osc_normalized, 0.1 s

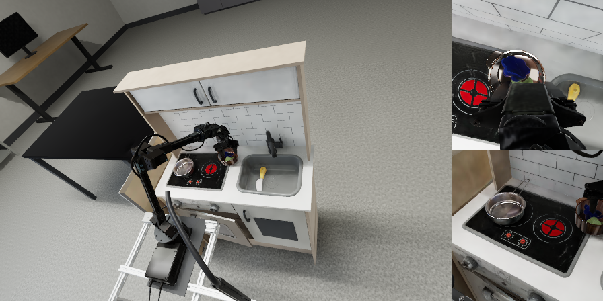R 347 -135 69, 17 4 -98, 22 -97 -1, 45. Camera -218 -495 766, 58 38 -72, 22 -92 -32

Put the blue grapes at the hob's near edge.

[0.005, 0.011, 0.001, -0.001, 0.002, 0.009, -0.64]
